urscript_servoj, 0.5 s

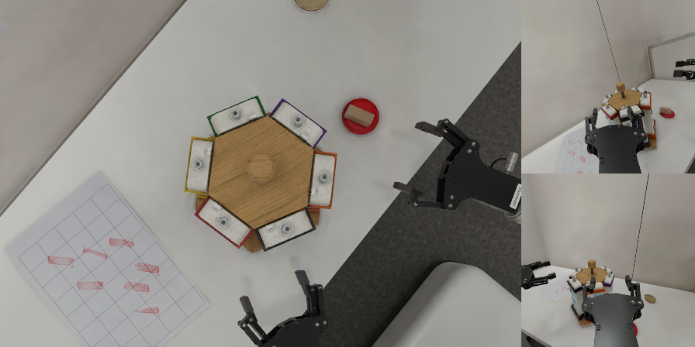R joints 0 19 -12 -103 17 1 4, 554 -150 278, 94 33 11, 33 -94 6, 71. L joints -13 23 27 -92 -12 0 -3, 580 88 255, 89 -46 5, -43 -86 -27, 71. Camera 650 35 951, 6 -7 -100, -77 -64 0
servoj([-0.0027, 0.3357, -0.2040, -1.7993, 0.2902, 0.0256, 0.0716]) # right
rq_move(0) # right
servoj([-0.2311, 0.4050, 0.4670, -1.6123, -0.2009, -0.0077, -0.0478]) # left
rq_move(0) # left

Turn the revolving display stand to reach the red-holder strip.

servoj([-0.0164, 0.3180, -0.2564, -1.7735, 0.2642, 0.0651, 0.0571]) # right
rq_move(255) # right
servoj([-0.2735, 0.4295, 0.4546, -1.5792, -0.2819, 0.0777, -0.1511]) # left
rq_move(255) # left
